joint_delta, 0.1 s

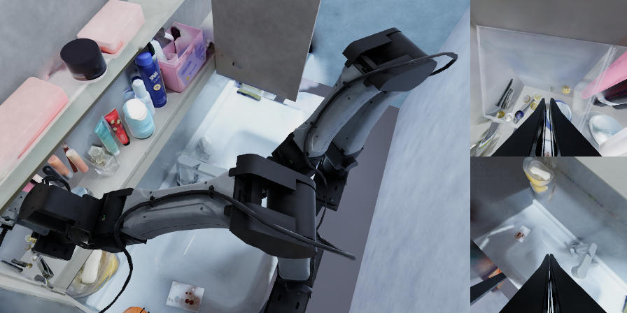R joints 52 81 20 13 15 -2, 222 69 378, 60 36 -71, 67 -71 20, 2. L joints 18 100 69 -4 2 1, 483 307 529, 79 23 -56, 28 -96 0, 7. Camera 66 333 1133, 21 -46 -86, -91 -41 0

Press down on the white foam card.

R500500500500500500499 L500492504487500500496
